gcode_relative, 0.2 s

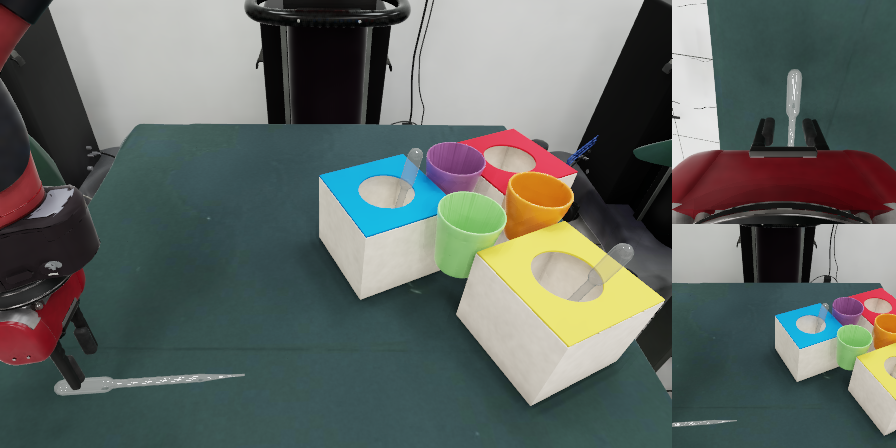R 821 -270 60, 13 8 -99, -99 -10 -14, 27. Camera 1070 -35 458, -75 5 -66, 4 100 2

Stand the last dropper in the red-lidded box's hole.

G91 G1 X-0.6 Y-3.9 Z-7.7 A0.1 B-0.2 C-0.4 S28.1
